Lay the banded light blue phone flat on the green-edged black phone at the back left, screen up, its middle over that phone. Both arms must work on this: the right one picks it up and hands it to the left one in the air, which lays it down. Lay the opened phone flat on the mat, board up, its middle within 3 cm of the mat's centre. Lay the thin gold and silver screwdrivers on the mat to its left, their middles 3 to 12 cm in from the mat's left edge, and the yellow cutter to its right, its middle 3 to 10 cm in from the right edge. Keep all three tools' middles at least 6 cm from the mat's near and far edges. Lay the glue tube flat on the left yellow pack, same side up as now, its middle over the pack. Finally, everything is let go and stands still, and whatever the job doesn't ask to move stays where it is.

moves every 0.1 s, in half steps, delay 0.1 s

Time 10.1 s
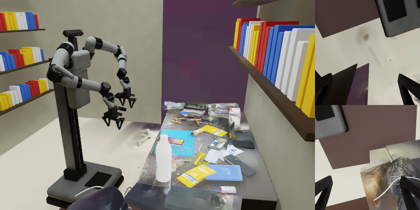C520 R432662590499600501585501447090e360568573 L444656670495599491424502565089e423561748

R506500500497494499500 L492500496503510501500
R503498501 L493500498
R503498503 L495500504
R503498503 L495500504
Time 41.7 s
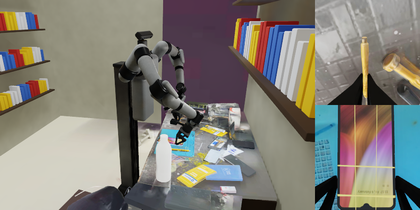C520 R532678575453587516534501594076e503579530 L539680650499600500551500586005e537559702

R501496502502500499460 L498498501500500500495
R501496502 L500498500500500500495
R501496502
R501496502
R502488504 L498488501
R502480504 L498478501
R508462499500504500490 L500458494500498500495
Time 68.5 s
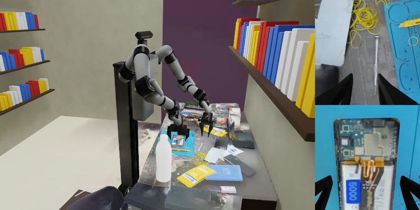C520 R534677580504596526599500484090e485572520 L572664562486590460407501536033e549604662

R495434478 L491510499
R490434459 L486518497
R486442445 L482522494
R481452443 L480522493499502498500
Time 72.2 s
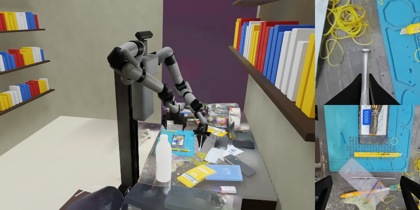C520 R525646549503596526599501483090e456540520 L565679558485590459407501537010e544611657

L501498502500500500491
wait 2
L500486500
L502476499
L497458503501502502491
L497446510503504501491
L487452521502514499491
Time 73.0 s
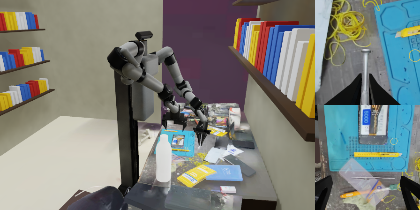C520 R525646549503596526599501483090e456540520 L565674557484590459407501538010e545610658

L474468532502524499491
L463488547503532501491
L461494553501536502491
L459496553503538501491
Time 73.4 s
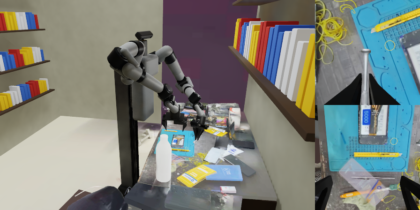C520 R525646549503596526599501483090e456540520 L559669563478590463416502554010e548604664

L459498553503538501491
L462494550500538500491
L465494551502536499491
L464496554501538497491
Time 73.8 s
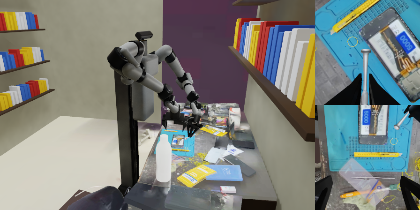C520 R525646549503596526599501483090e456540520 L549669573468590470434501575010e549599672

L461494553501538497491
L463496552502538499491
L465496551502538499491
L465494551502538499491
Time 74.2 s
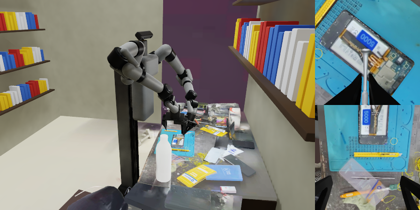C520 R525646549503596526599501483090e456540520 L540669582461590480457501590010e549593678

L462494550502538499491
L464494549501538497491
L462494550501538497491
L462494550502538499491
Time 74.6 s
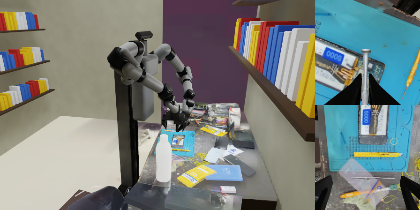C520 R525646549503596526599501483090e456540520 L531669592458590492484501599010e549589681

L464494549502538499491
L469502545499534498491
L473508539499528498491
L486506525502516499491
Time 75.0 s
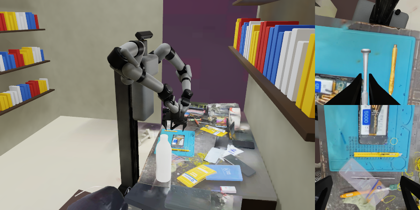C520 R525646549503596526599501483090e456540520 L523670601457590503509501600009e549587683

L496514512502508499491
L501522508
L500526504502504499491
L491518499
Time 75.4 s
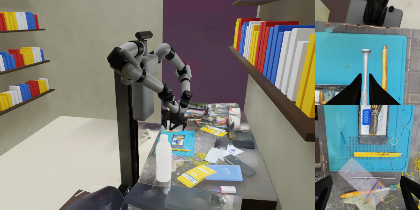C520 R525646549503596526599501483090e456540520 L523673604459591507515499599009e549587683

L490514497
L494514500
L496514500
L495514498
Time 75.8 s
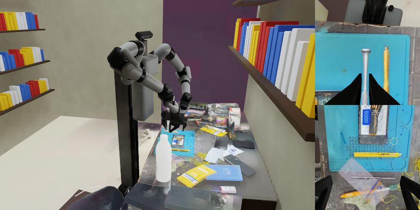C520 R525646549503596526599501483090e456540520 L522677604459591507516499599009e549589682

L494506496
L497504497
L497504497
L497504497
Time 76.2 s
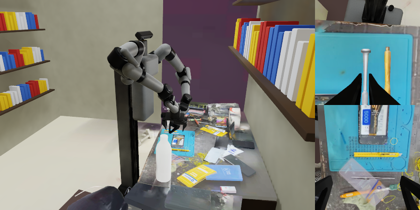C520 R525646549503596526599501483090e456540520 L522678604459591508516499599009e549590681

L497502497
L497502497
L497502497
L497500497
L497500497
L497502497
L497500497
L497500497498500501514
L497500497498500501511
L497500497498500501509
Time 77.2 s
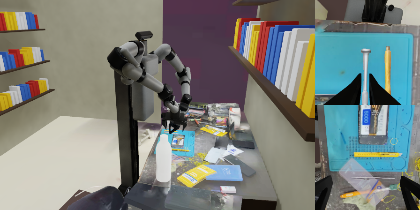C520 R525646549503596526599501483090e456540520 L522679604459591507517500599014e549590681

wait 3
L502488499
L502480499
L501460502
L504442505
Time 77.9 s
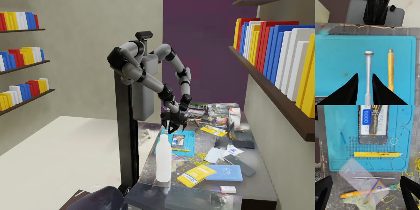C520 R525646549503596526599501483090e456540520 L521677603458591506518502598019e549589682

L513434521501498493500
L518432534502498488500
L526434558501498480500
L535438574500498474500
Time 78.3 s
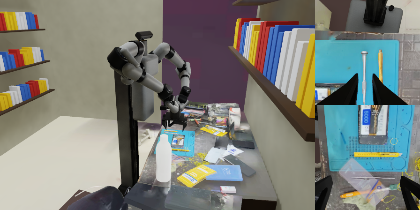C520 R525646549503596526599501483090e456540520 L521663608463593505519502598019e547577689

L539444579499496472500
L541448574497494471500
L531460554498496479500
L521472537501496487500
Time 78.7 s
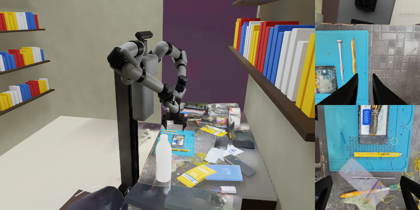C520 R525646549503596526599501483090e456540520 L527654621478598503518501598019e542562699

L511486515500498494500e490460502
L502490506e497472497
L513494499
L509494496
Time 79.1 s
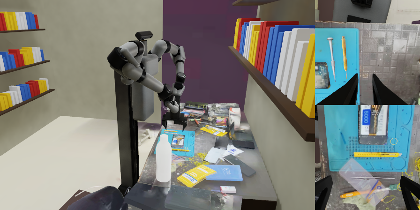C520 R525646549503596526599501483090e456540520 L527653625482598503518500598019e539555701

L504494498
L504494500
L503496501
L502496499
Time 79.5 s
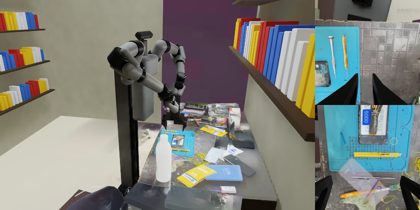C520 R525646549503596526599501483090e456540520 L528652625482598503518500598019e539555701

hold
hold
hold
hold
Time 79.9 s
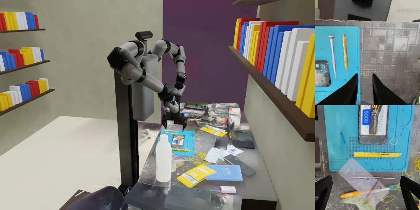C520 R525646549503596526599501483090e456540520 L528652625482598503517500598019e539555701

hold
hold
hold
hold
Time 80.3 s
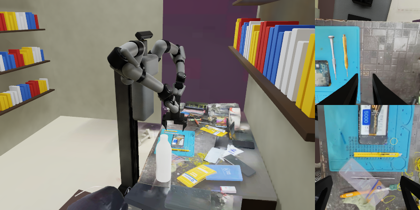C520 R525646549503596526599501483090e456540520 L528652625482598503517500598019e539555701

hold
hold
hold
hold
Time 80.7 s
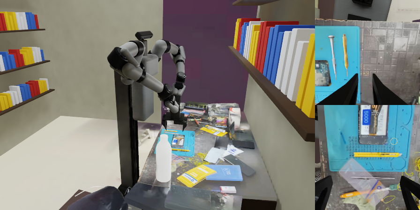C520 R525646549503596526599501483090e456540520 L528652624482598503517500598019e539555701

done
